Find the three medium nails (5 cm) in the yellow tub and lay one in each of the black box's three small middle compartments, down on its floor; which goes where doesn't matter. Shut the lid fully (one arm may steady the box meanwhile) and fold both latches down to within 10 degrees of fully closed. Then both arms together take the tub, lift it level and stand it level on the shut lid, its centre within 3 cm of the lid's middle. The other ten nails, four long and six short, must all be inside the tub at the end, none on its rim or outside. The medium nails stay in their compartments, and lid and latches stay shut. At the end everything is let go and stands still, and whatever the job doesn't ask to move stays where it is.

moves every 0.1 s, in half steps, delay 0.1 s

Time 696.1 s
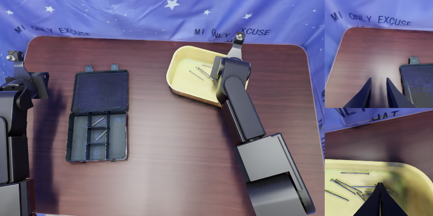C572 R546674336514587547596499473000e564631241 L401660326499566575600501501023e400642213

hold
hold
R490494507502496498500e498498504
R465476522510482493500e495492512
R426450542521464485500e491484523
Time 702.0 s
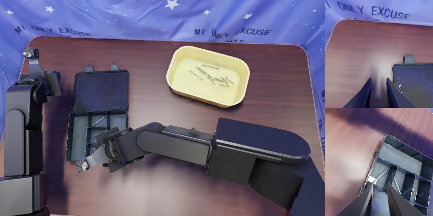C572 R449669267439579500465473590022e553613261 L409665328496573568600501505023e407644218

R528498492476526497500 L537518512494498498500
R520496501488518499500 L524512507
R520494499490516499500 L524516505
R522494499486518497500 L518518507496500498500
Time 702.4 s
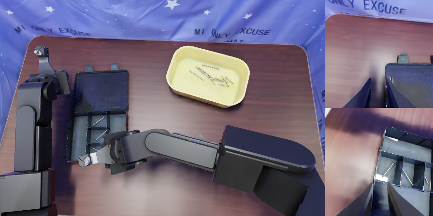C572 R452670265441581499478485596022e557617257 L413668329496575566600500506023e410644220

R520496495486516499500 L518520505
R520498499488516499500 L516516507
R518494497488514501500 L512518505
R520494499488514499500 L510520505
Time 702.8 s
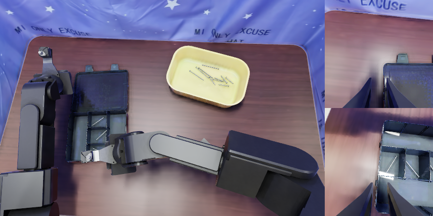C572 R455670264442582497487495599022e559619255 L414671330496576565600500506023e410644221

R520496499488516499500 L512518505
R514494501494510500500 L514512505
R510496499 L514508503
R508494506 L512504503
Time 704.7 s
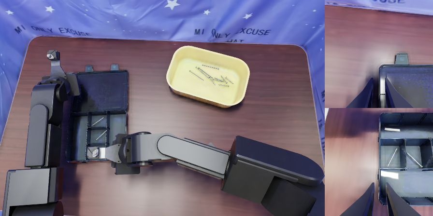C572 R458672263442581497495500600018e562622252 L417677331497575566600500506018e412644222

R502526496 L500524492
R502524496 L499522490
R500520494 L499518490
R500520496 L500516492
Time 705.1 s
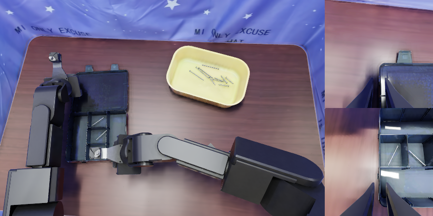C572 R458674264442582497495500600018e562622252 L416679331496576565600500506018e413644222

R498518494 L500516492
R498518494 L500516492
R498514494 L502512492
R500512496 L502510492
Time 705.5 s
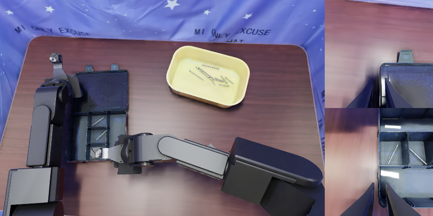C572 R459676264443582497495500600018e561622251 L416680331496576565600500506018e413644222

R498510494 L502508492
R498510494 L502508492
R498510494500498498482 L502508492498502500482
R498508498500500500482 L500508492498500500482
R498504498500500500495 L500508494498500500495
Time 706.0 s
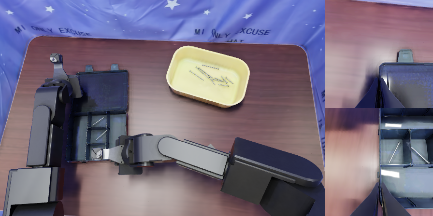C572 R459677264443582497495500600002e561622251 L417680331497576565600500505001e413644222

R498504498 L500508494
R498502496 L500508494
R498502498 L500508494
R498502496 L500508494
R498502496 L500506494
R498502496 L500506494
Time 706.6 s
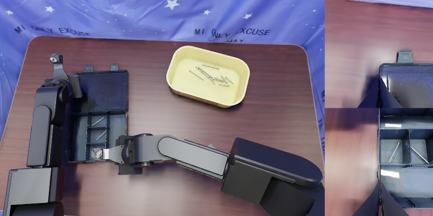C572 R459677263443582497495500600002e561622251 L416680331497575566600500505002e412645221

R498502496 L500506496
R498502496 L500506496
R498502498 L500506496
R498502496 L500506496
R498502498 L500506496
R498502496 L500506496
R498502498 L500506496
R498502496 L500506496
R498502496 L500506496
R498504496 L496494496502498500509
R498502496 L494484498
R498502498 L496472498506500502500
L496462502510500501500
L498450504512500501500
R500502504 L500442504512500501500
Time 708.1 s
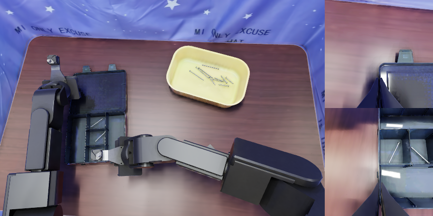C572 R459677263443582496493500600002e561622251 L415677330495574567600500507002e412645219

R500502504 L502438502514502501500
R500502504 L502438500516502501500
R500502504 L502438494516500499500
R500502504 L501436490514500499500
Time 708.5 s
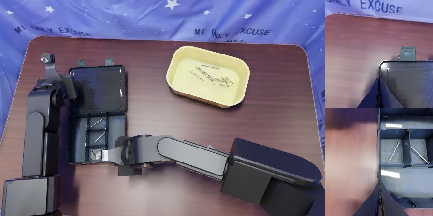C572 R458677263443582496494500600002e561622251 L415669328495569573600500506002e412646215

R500502504 L501436484516500501500
R500502504 L501436482518500501500
R500502504 L503438476516502501500
R500502504 L504440474516502499500
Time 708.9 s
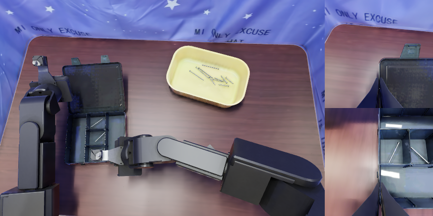C572 R458677263443582496494500600002e561622251 L416659322495562579600501506002e411648208

R500502504 L504444468516500499500
R500502504 L506448464516500499500
R500502504 L508452461516500499500
R500502504 L508456459516500499500
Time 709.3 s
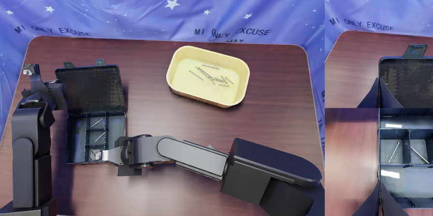C572 R458677263443582496494500600002e561622251 L416653315494555583600501506002e411649201

R502502504 L507462455516500497500
R502502504 L507466455516500497500
R500502504 L507474455514500497500
R502502504 L509476455514502499500
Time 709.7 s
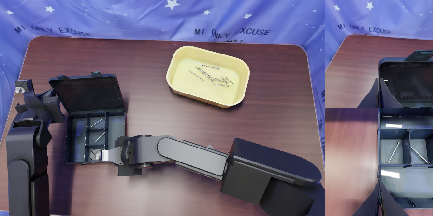C572 R458677263443582496494500600002e561622251 L417648306494547588600501506002e412649190

R502502504 L510482457514502499500
R500502504 L508486457512500497500
R500502504 L508490461512500497500
R502502504 L508492467512502497500
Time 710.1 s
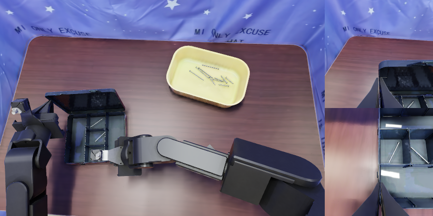C572 R458677263443582496494500600002e561622251 L417647297494540591600501506002e412649179

R502502504 L507492480506502498500
R502502504 L505492486506500498500
R502502504 L505492490508500498500
R502502504 L505496488
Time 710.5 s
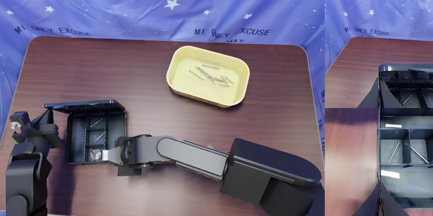C572 R458677263443582496494500600002e561623251 L418648292494537593600501506002e413648172

R502502504 L506492492
R502502504 L506492494506502500500
R502502504 L506494494508502500500
R502502504 L506494492
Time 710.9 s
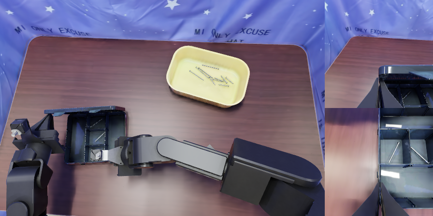C572 R458677263443582496494500600002e561623251 L418649289494535594600501506002e414647169

R502502504 L506492496
R502502504 L504492500
R502502504 L504490506
R502502504 L504488508
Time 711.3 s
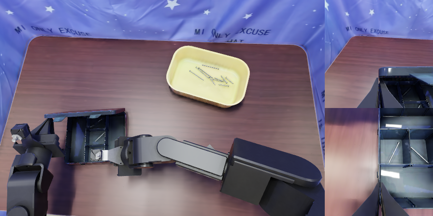C572 R458677263443582496494500600002e561623251 L418649288494535594600501506002e414647167

R502502504 L504488508
R502502504 L504488508
R502502504 L504488508
R502502504 L504488508
R502502502 L504490508
R502502504 L502492506
L502494506
L502494506
R502502504 L502494504
L502496504
hold
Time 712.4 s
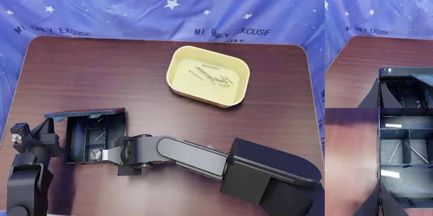C572 R458677263442582497495500600002e561623251 L418649288495535594600501505002e414647167

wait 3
R502502502502500500520 L502498500502500500526
R502502502502500500520 L502498500502500500526
R502500498498500500515 L496502498500498500515
L492500498
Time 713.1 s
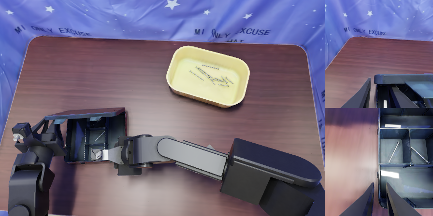C572 R458677263443582497494499600020e561623251 L419649288496534594600500505027e415647167

L492500498
L494500498
L496500498
L496502498
L496502498
R500468504 L498512492
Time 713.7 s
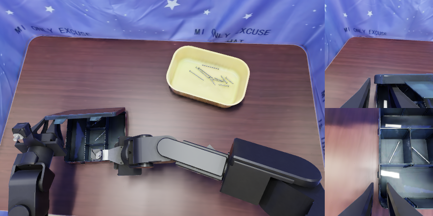C572 R458677263443582497495500600020e561622251 L419649288496534594600500505027e415647167

R502438508 L499524488
R499442512506500504500 L499524488
R525446525508500506500 L501536482492500498500
R557456521506498502500 L503536480
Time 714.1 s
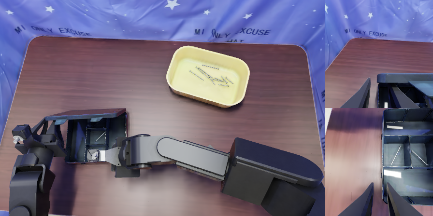C572 R459671261443582495494502600020e564621251 L419650288495532595600500505027e415647166

R551466523506502502500 L501532484
R548464525508502504500 L503536482
R553460515506498504500 L503532484
R549464519506500502500 L503532482
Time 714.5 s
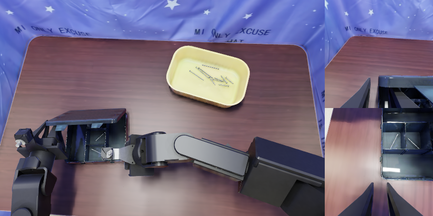C572 R470668261444582494493503600020e572619250 L419653286495532595600500505027e415646163

R528474532506510502500 L504540470
R501476526504514506500 L506544460
R497478522504514506495 L505554450494500500500
R499482518504514506495 L505556450494500500500
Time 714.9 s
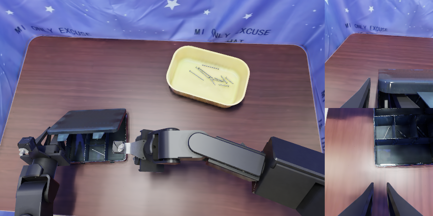C572 R474665267443582501502500600019e577617249 L419658281495531595600500506027e416644158

R503486516502514504493 L505550452494502500500
R505486516502514504500 L505548452492502500500
R505486522504514504495 L505546452494500500500
R505486520504514504500 L507544452
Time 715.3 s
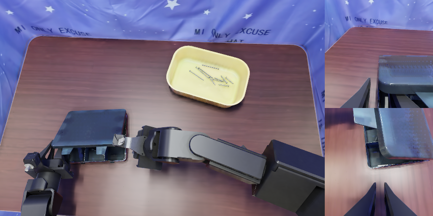C572 R474664270442581507513500599011e577619247 L419664273495531595600500505027e417641151

R505486520502514504500 L507546448494500498500
R505486518502514504500 L507544444492502500500
R507486522502516504500 L507534442494502500500
R507486520504516504500 L507526442
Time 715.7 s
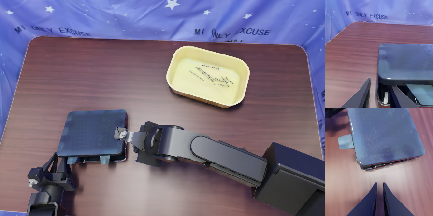C572 R474664273442580513523501597009e578620246 L420669265495532595600500505027e418637144

R507488520504516504491 L507518440
R505486518502514504491 L507510440
R475496519502516502500 L517492455
R445504521504518502500 L531472474
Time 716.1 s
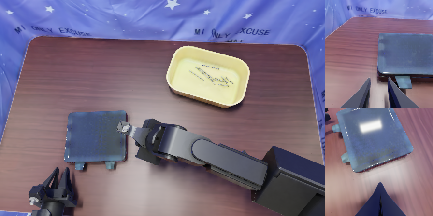C572 R476664277445580522536499593000e575623244 L421672254495534594600500505027e420633137

R434500506500510506500 L529468490500500500500
R434504506500510504500 L540480500488500499522
R441512521502518500500 L548492505476500499522
R445510513500512500500 L545482513486500497511
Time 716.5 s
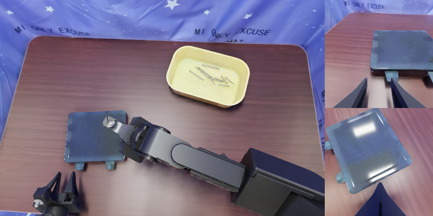C572 R464665281446579529546499589000e565627245 L428671253495546589600501505048e424633135

R436508506500510502500 L547478523488500497521
R441512515502516500500 L547486521482500499520e510526533
R442512509500512500500 L547484521488500495511e504524532
R450514501500504502500 L541484520490504499521
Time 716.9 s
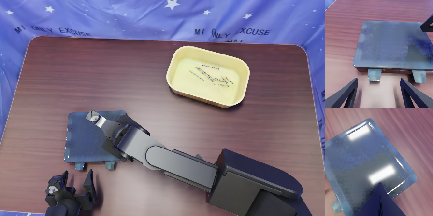C572 R452667282448579533554500584000e553630245 L437670255496557582600499506068e428637139

R466518506500504500500 L531488516490502501520
R472522508500506498500 L531488516492500498511
R470514504 L527488514494500498500e498516528
R474508499 L521490511494500500500e485514525
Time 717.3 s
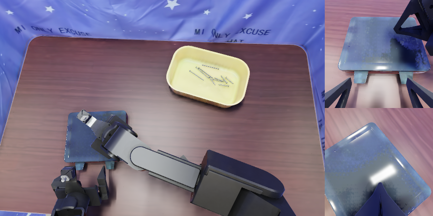C572 R447671284450580534557500582000e546632245 L441670257495565576600499507088e430640144

R480506501502502502500 L517490511496504502500
R488506501 L505490510
R490508497 L500490508
R494508496 L500492504e476502507
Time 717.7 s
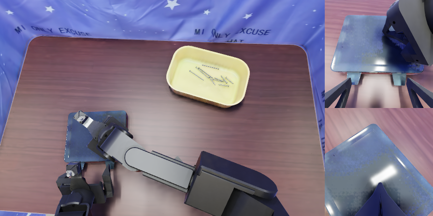C572 R445673284450579535558501582000e544632245 L444670258496567574600499506088e428641146

R496508498 L500492504e473502510
R498510496 L500492506
R500512496e500496504 L498492506
R502512496e500496504 L500494504
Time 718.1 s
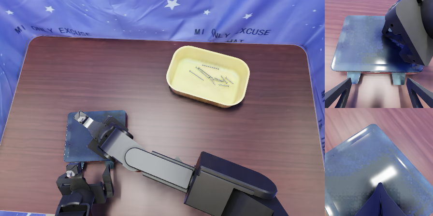C572 R445673284448578536558500581000e544632245 L444669258496567575600500506088e426641147

R504512496
R502510496
R502510496
R502510496
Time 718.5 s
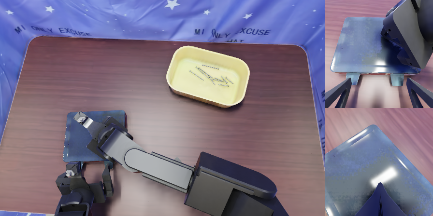C572 R445673284448577536558501581000e544632245 L444669258496566575600500505088e426641147

R502508496
R502510496
R502510496
R502508498 L490518495500502500500
R502506500 L479534491
R502506500 L483548487494502500500
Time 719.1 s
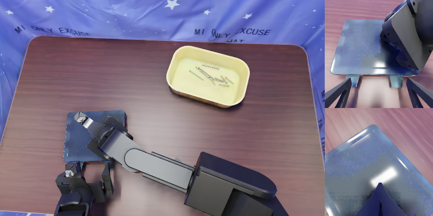C572 R445673284448577536558501581000e544632245 L443668259497563577600499504088e424641148

R502504502 L493556486490502501500
R502504502 L501548490494502500500
R502504502 L500542492
R504504502 L500538494
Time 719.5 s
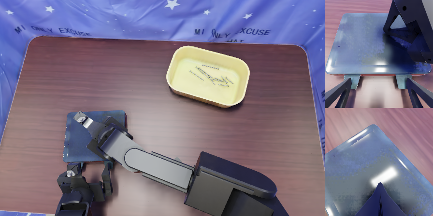C572 R445673284448578536558501581000e544632245 L442675259497565576600500504088e423641148

R504504502 L500534496
R502504502 L498528502
R502504502 L498526506
R502504502 L497520510
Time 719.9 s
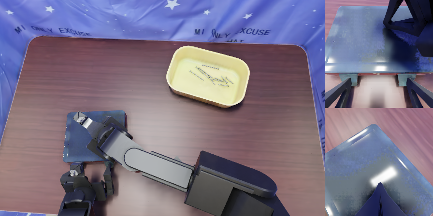C572 R445673284449578536557500582000e544632245 L442678260498565576600500503088e423642149

L499518510
L497516510
Re500494508 L496514508
R500502496e500494508 L496514504
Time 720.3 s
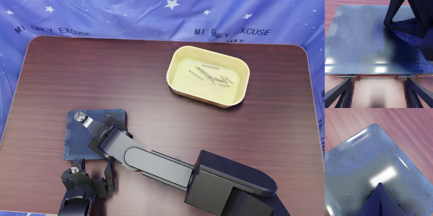C572 R445673285449578536558500581000e544631246 L442679262498565576600500503088e423642150

R500502496 L498514502
R500502494 L498514500
R500502494 L498514500
R500502496 L497512482
R500502496 L498512464
R496496496 L498496462
